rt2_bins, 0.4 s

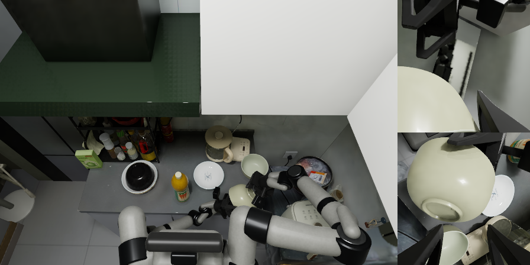R 293 -256 264, 9 40 -91, 39 83 40, 46. L 235 -213 206, -18 -79 58, -89 39 25, 31. Camera -108 -43 1290, 56 2 -83, 1 -100 -2

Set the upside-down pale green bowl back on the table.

0 127 123 139 128 128 129 59 128 128 128 128 128 128 207
